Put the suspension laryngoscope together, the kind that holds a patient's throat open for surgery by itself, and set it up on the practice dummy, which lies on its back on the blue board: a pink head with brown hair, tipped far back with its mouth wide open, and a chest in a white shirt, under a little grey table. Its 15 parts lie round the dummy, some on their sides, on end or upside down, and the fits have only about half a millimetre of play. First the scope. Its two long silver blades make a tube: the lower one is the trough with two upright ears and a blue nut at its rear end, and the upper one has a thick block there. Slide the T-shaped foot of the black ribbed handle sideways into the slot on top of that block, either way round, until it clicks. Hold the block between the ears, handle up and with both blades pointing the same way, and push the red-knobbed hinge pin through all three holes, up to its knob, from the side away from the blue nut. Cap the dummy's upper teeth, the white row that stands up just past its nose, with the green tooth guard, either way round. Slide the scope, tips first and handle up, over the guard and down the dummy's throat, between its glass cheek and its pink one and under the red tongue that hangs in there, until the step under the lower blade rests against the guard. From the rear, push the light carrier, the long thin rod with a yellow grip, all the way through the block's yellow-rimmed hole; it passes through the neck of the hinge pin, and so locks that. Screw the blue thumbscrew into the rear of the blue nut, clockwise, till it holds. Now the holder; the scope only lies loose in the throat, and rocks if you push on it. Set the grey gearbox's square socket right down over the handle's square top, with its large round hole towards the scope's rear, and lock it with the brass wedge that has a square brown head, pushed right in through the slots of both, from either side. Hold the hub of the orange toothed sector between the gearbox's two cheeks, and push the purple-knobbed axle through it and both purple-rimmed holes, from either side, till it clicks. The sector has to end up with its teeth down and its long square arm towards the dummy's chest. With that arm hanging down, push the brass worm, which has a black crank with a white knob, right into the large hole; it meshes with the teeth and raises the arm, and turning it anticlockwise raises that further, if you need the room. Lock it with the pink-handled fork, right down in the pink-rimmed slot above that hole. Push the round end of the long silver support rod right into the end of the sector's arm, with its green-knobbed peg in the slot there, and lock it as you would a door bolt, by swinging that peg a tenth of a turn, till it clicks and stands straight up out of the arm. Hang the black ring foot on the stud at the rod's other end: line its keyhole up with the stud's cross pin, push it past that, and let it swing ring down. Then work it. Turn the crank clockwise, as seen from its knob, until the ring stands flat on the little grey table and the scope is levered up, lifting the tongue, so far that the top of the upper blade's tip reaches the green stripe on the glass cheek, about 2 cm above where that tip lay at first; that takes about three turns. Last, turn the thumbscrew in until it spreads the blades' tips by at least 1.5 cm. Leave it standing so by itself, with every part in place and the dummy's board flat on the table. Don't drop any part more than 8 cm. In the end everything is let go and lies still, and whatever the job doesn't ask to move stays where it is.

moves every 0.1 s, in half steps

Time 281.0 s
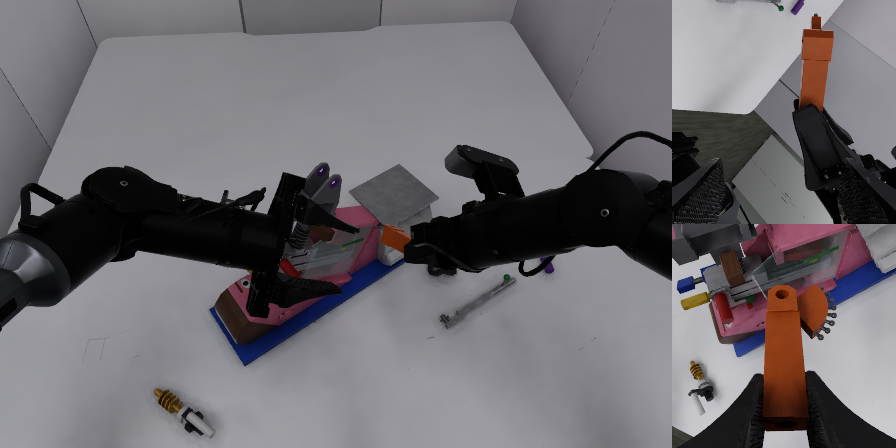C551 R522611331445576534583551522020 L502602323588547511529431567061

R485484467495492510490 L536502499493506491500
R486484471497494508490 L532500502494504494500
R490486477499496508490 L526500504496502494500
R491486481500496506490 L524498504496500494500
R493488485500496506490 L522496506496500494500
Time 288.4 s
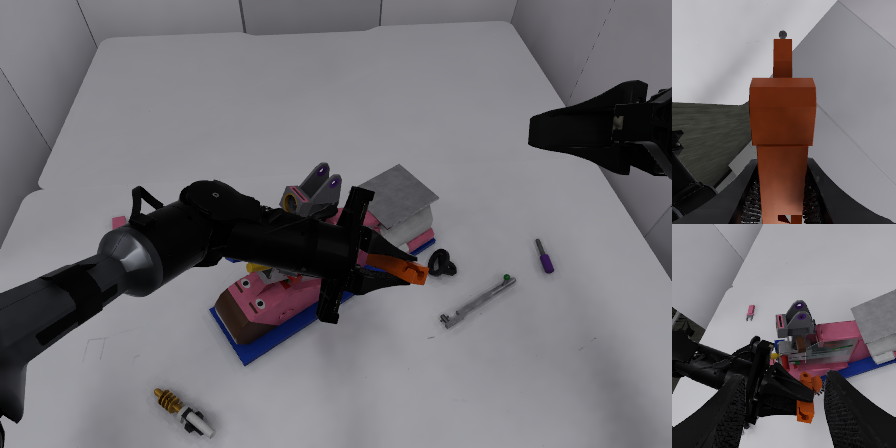C551 R540556322439551561579544542042 L519608325590544506528433569020

R556468530521518484500
R553488544517520483500
R554504558515522483500
R557508569516524481500
R554526574510522481500
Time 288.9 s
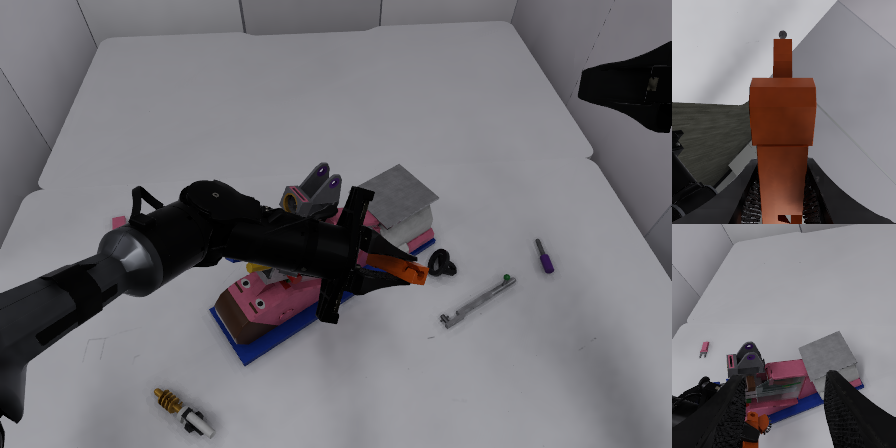C551 R551552331454546575588531535042 L519608325590544506528433569020

R552544578504520480500
R552556580500520480500
R538544559499514484500
R536548555499514484500
R538554557497514484500
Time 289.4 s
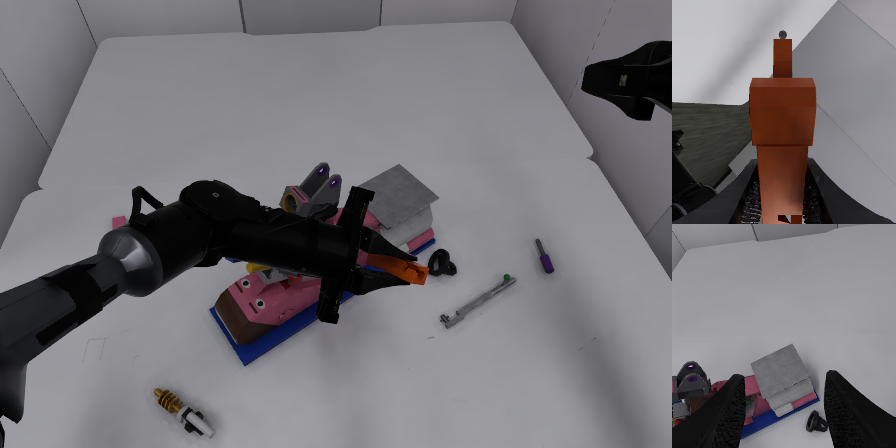C551 R559559342467549581594522525042 L519608325590544506528433569020

R543564566497516484500
R534554551495512486500
R532558547495510486500
R536564547495510486500
R542574553493512483500
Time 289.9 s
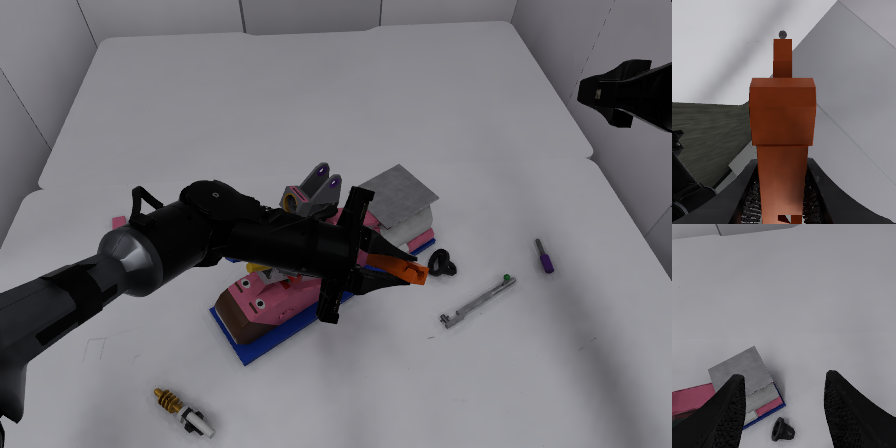C551 R566569352478552582597515517042 L519608325590544506528433569020

R531560543495508488500
R531562539495508488500
R533570539493508485500
R539582543493508483500
R530566532493506487500
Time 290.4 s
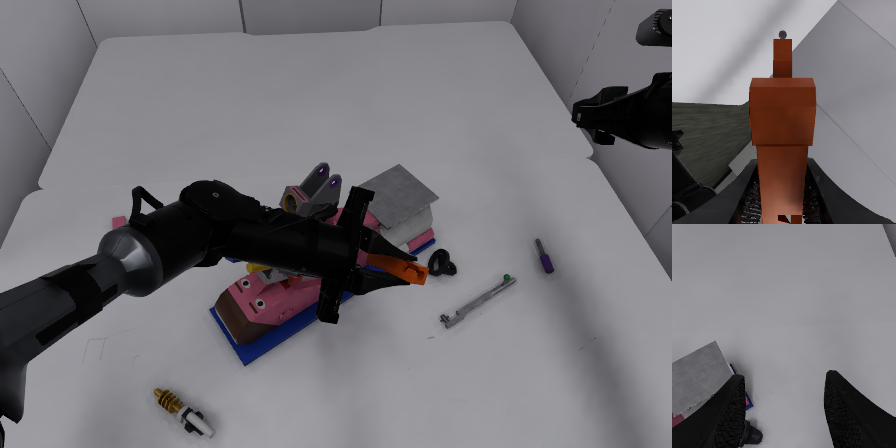C551 R572580359486556582599509511042 L519608325590544506528433569020

R530566528493506487500
R530572528493506487500
R536586533491506487500
R528570524493504489500
R527570520493504489500
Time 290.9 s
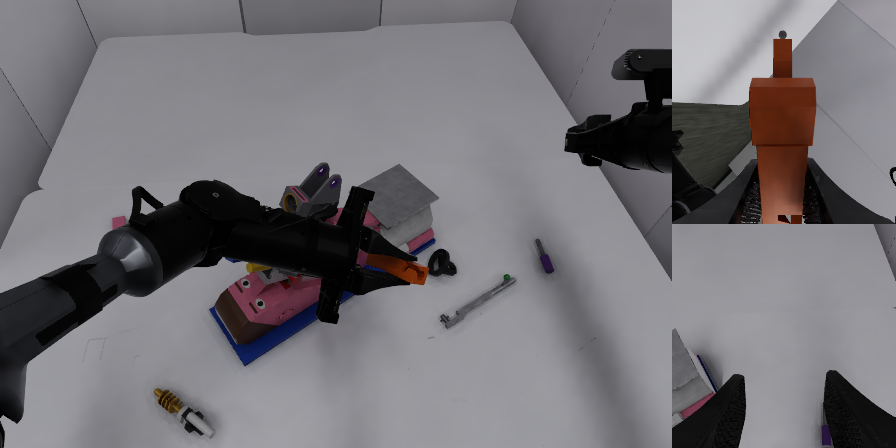C551 R577594364493560580600503507042 L519608325590544506528433569020

R529576518493504489500
R533590521491504489500
R525572514491504491500
R523574510491502491500
R523578508491502491500
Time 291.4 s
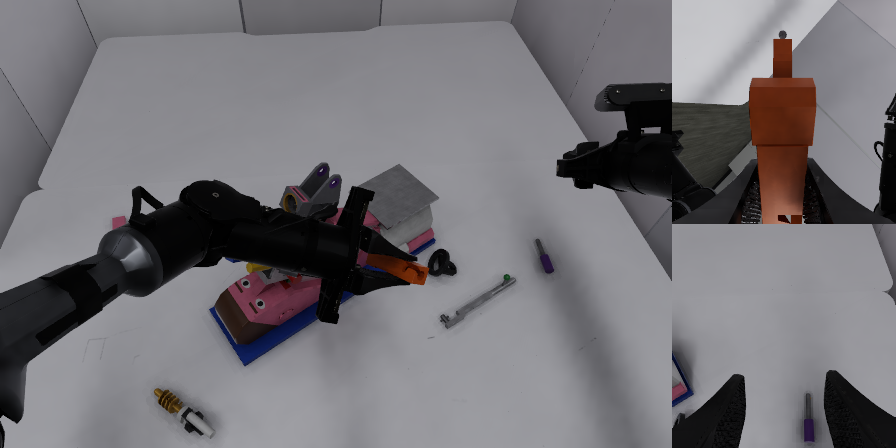C551 R582607367498564577600498504042 L519608325590544506528433569020

R527594508491502491500
R522574506490502493500
R520574502490502495500
R520580498490502495500
R522594496490502495500
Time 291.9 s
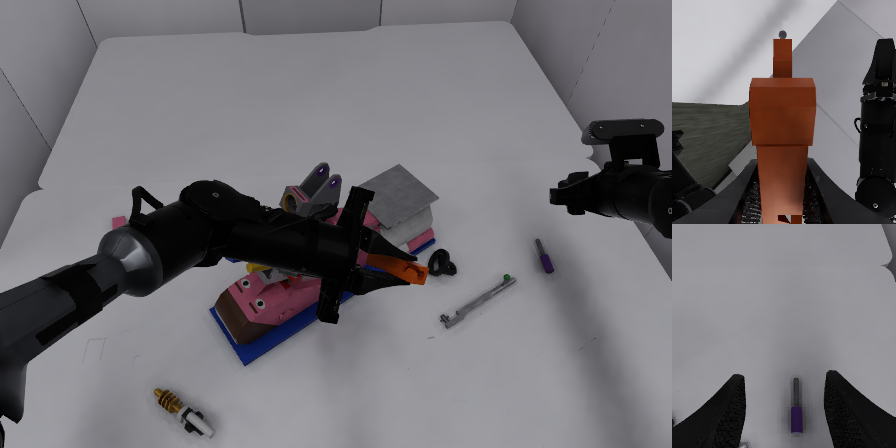C551 R586620367501567574600496503042 L519608325590544506528433569020

R516576495490500495500
R515576491490500497500
R515580489490500497500
R517594483490500499500
R513574485490500499500
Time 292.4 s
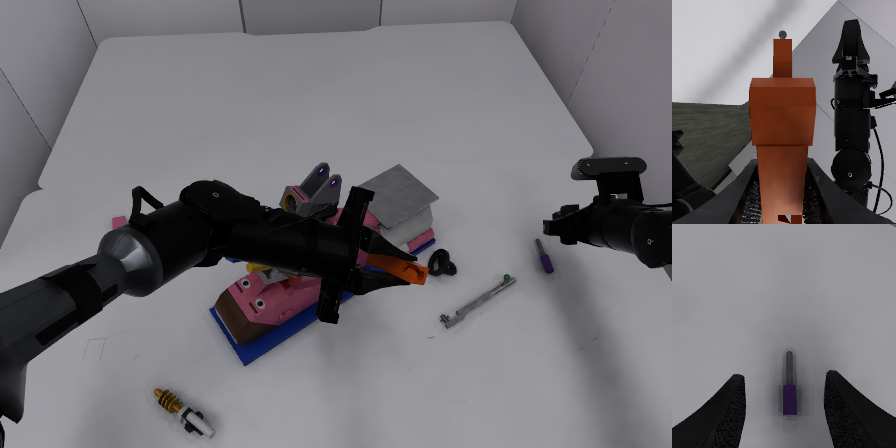C551 R589637365502571570600495502042 L519608325590544506528433569020

R511574483492500499500
R510580481492500501500
R510588477490502503500
R508574479490502503500
R507562488492502503500
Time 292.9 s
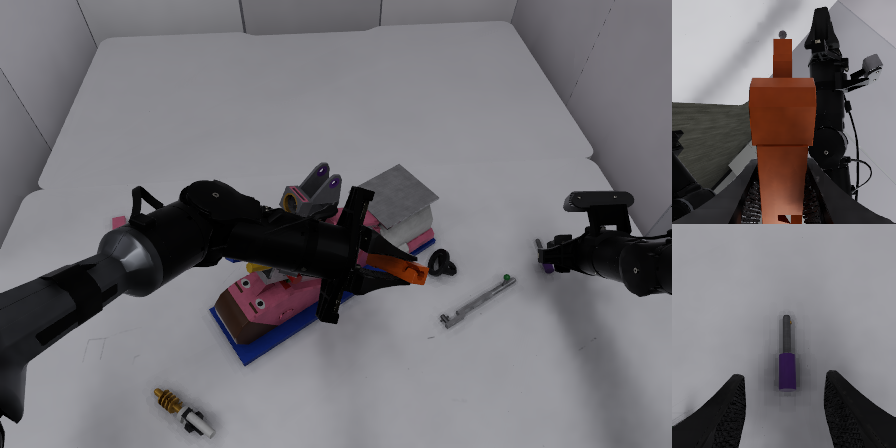C551 R590650362502575567600497501042 L519608325590544506528433569020

R504556496496500504500
R504552498496500504500
R502548496
R502540494494500502500
R502536494
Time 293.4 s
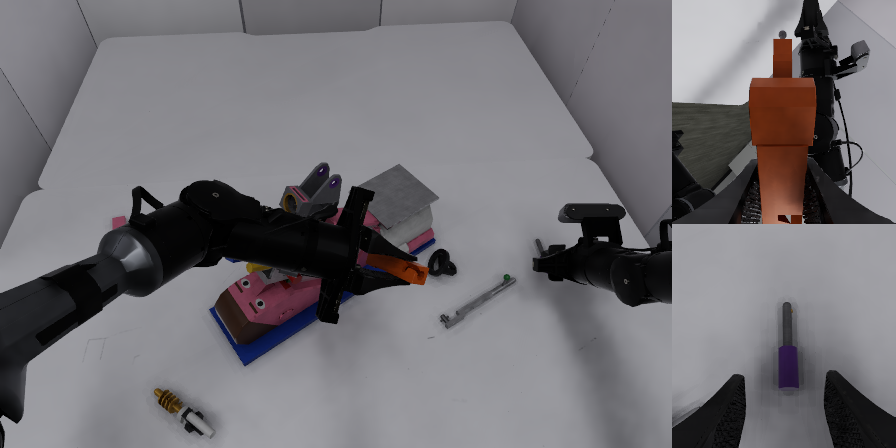C551 R591657363501575566600499500042 L519608325590544506528433569020

R503534492496500502500
R502532494
R502530494496502502500
R503530492
R503524492
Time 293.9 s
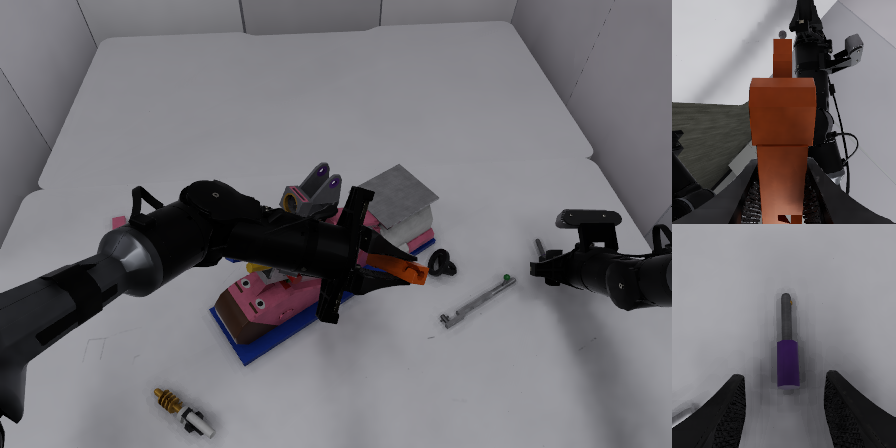C551 R591661363501576565600500499042 L519608325590544506528433569020

R501518492
R501514492
R501514492
R501514492
R501514492
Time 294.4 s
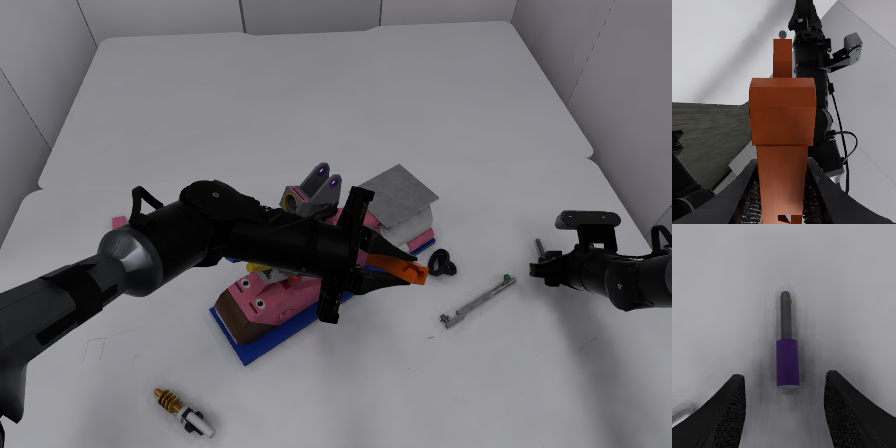C551 R591662363501576565600500499042 L519608325590544506528433569020

R501512492
R500508494
R500504498
hold
hold
R503512510
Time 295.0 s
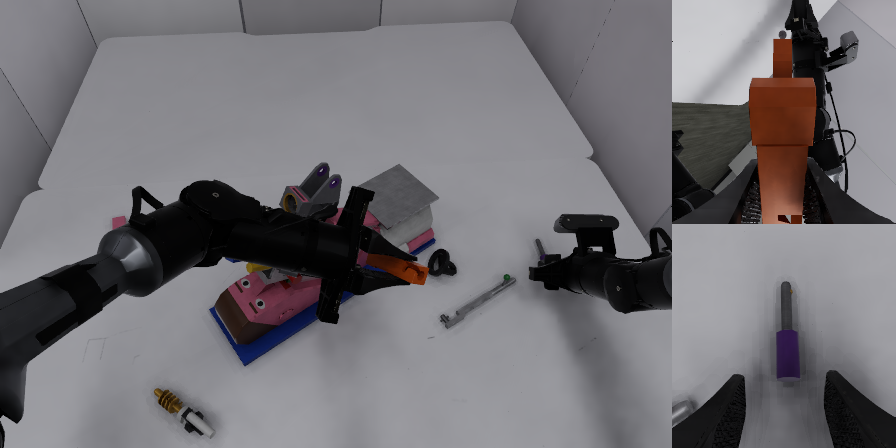C551 R591663362501577564600500499043 L519608325590544506528433569020

R505522518
R506524525
R504510524
R502504524
R500504524
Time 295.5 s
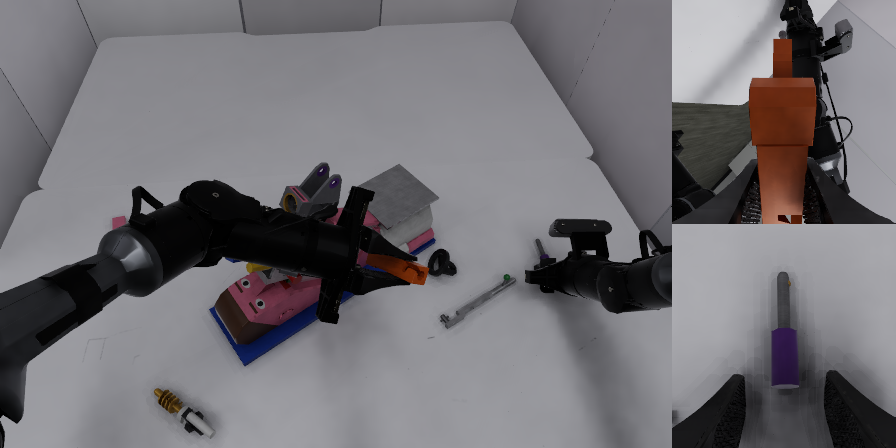C551 R592669364501578563600500499043 L519608325590544506528433569020

R500504524
R500504524
R500504524
R498504524
R499502518
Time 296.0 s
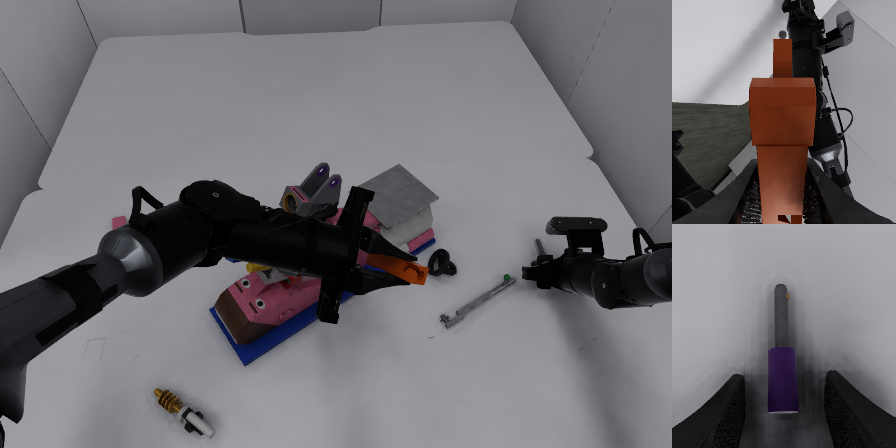C551 R592670367501577564600500498043 L519608325590544506528433569020

R497502510
R498502506
R498502506500500500460
R498502504500500500460
R498504504498498500473
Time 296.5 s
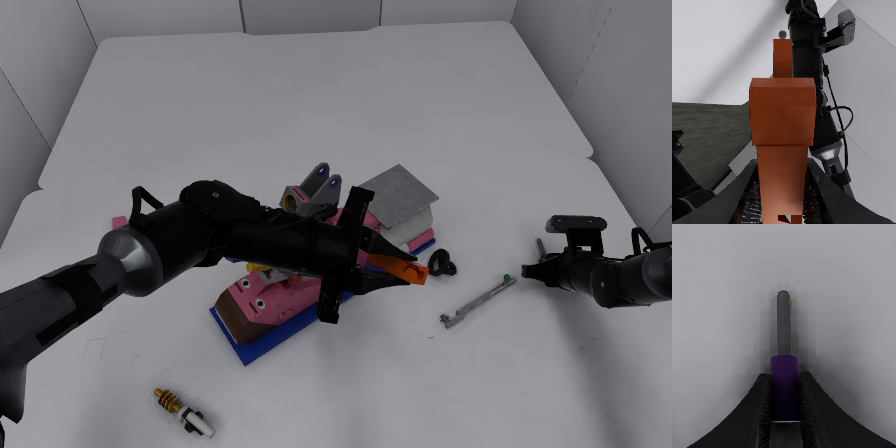C551 R592670368501576565600500498014 L519608325590544506528433569020

R498504502498498500487
R498502502498500500487
R498504498498500500487
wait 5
R496472498 L501486510496494498490
R492444497496502502490 L502472520492490495490
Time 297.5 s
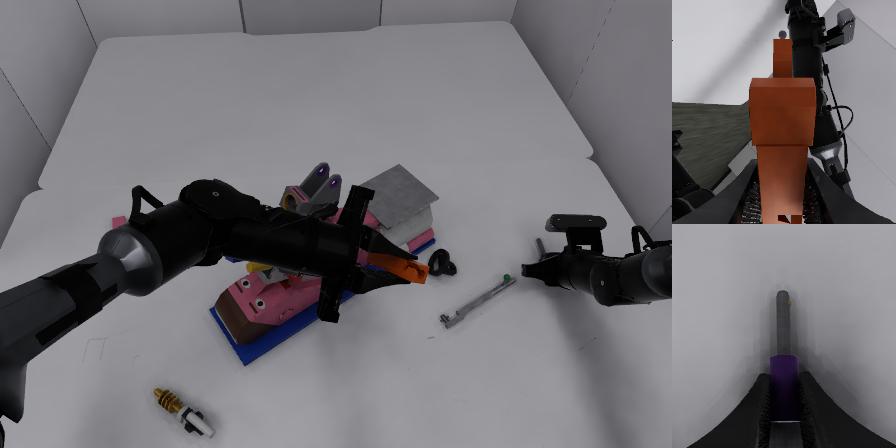C551 R592670367501578563600500498014 L519607325590544507527433570020

R488418497 L504462528490486495490
R464412503500500506490 L499466538486480495490
R439418505499498508490 L496476546482476497490
R426428502497498512490 L492486552480476498490
R420436498497494514490 L490490553480474498490
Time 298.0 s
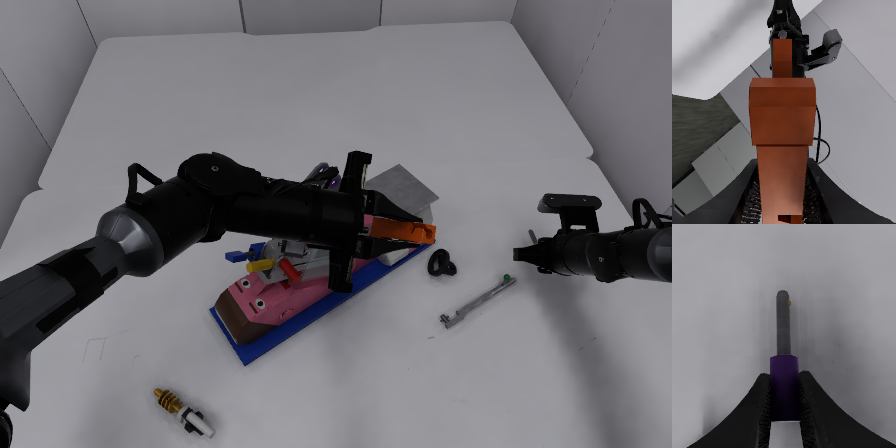C551 R583659365499582557600504497014 L520600332590540514514440579020

R418440496499492518490 L488492553480474498490
R414442493498490520490 L488492553480474498490
R438452499503492514490 L489496541486480499490
R440452497503492514490 L489496541486482499490
R434448495503490516490 L489496543486480499490
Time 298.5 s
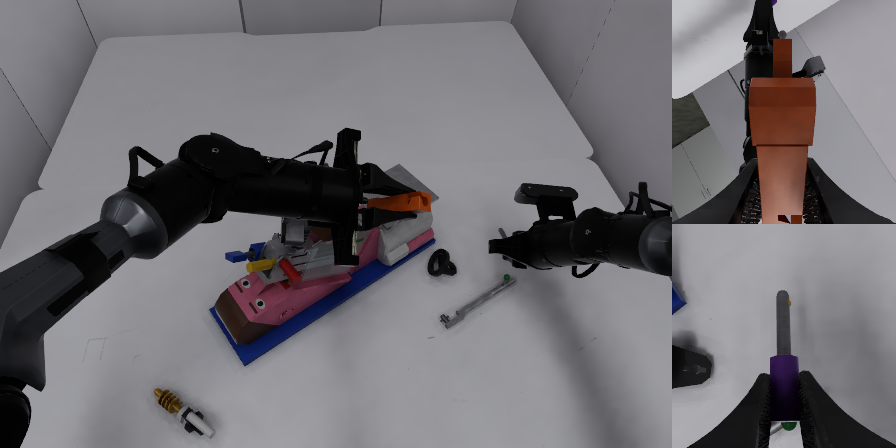C551 R569653362486585551599515502014 L520598340589540521502450586020

R421442490502488520490 L488492551482476497490
R440450495505492514490 L487496539486480499490
R442448494505490514490 L487496539486480497490
R437444491505488516490 L487496543486480497490
R425438486504486520490 L486494551484476495490
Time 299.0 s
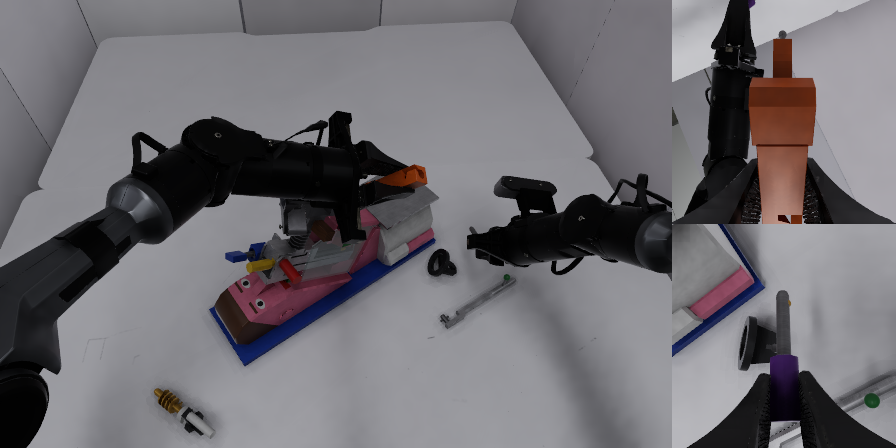C551 R557648359474584547596526507015 L519596346587540527491458590020

R442448492507490517490 L487496541486482497490
R445446490507488517490 L485496541486480495490
R439440487507488519490 L484496545486478495490
R427432480506484521490 L484494551485476493490
R447444488507488517490 L485496541488482495490
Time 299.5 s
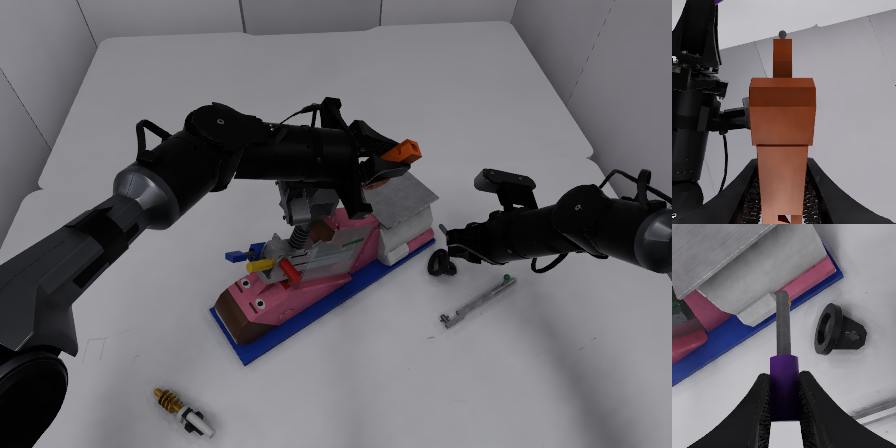C551 R543640354458580543591539516015 L518594355585539535476469592020

R447442486507488517490 L485496541486480495490
R443438482509486519490 L485494543487478493490
R432428475508484523490 L482492549485476491490
R449440482509488517490 L483494539488482495490
R451438482509488517490 L483494539488480493490
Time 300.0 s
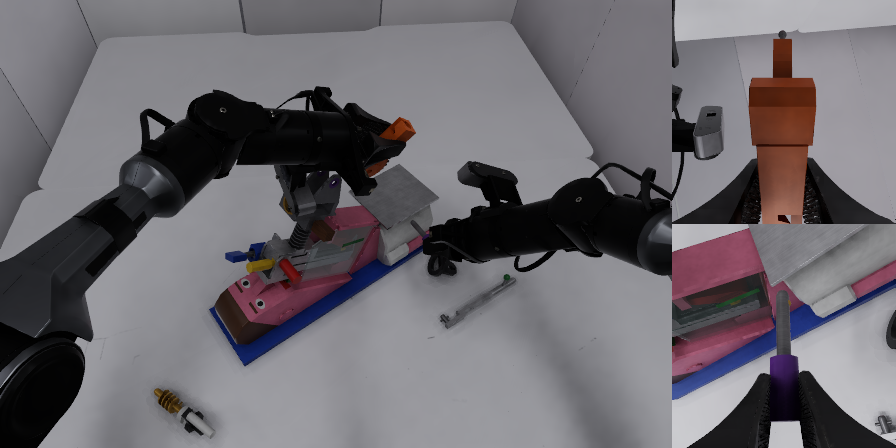C551 R532633350446574539584549523015 L517593361583538541465479591020

R448432478509486519490 L481494543487478491490
R436424473508482523490 L480492549485476489490
R452436478509486519490 L481494539488482493490
R454434478509486519490 L479494536489482491490
R452430476510486521490 L477494538489480489490
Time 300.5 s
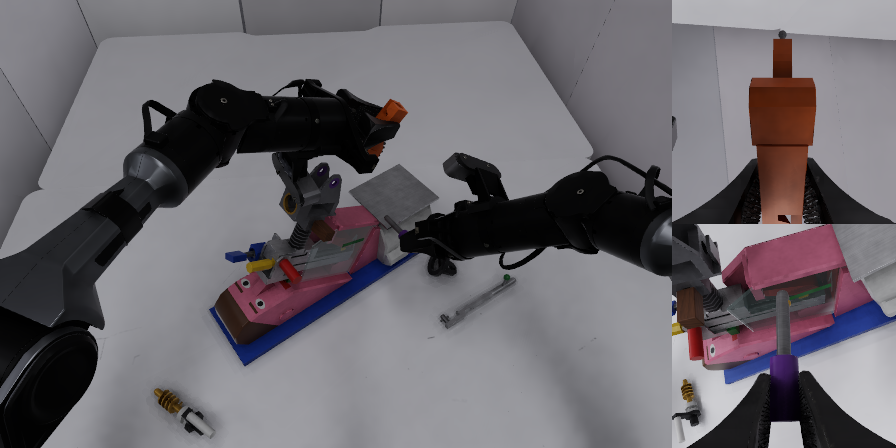C551 R522624345433566533574559532015 L515592368580536547453490588020

R448426474510484521490 L477494540489478489490
R454432476511486519490 L479494536489480491490
R460442493509490515490 L474502522492486493490
R465452505509494511490 L471510512496490496490
R469458512507496509490 L471516506498492498490
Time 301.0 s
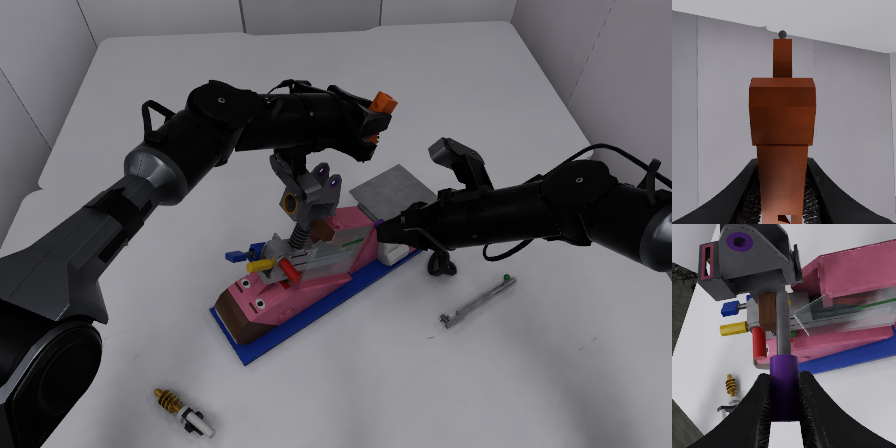C551 R514615343424558530565565539015 L513592372578535551446498584020

R473470512506496506490 L472512502498494498490
R477476510504498506490 L474504500500494498490
R479478508504498506490 L478500500500494498490
R481478509504498506490 L480500500500494498490
R481476507504498504490 L480502500500494498490
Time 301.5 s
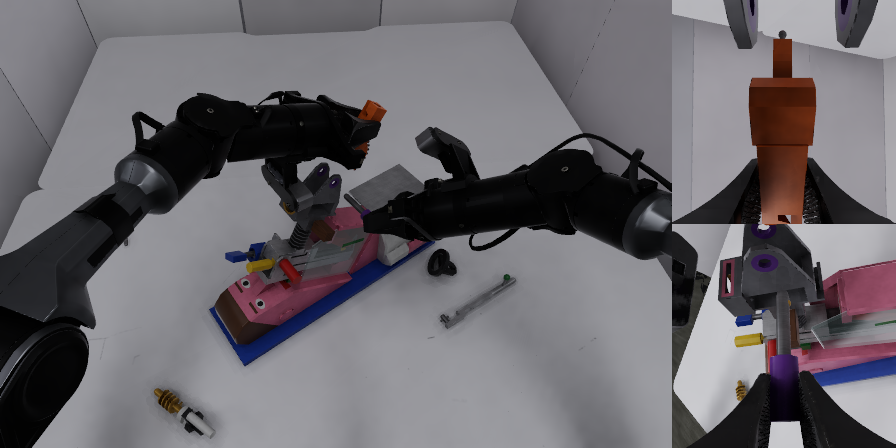C551 R509613345422556528562566541015 L510595371577535553444500583020

R481476507504498504490 L478502500
R486478505 L480500502
R494484504 L484496503
R498486502 L486494503
R498486500 L488494503
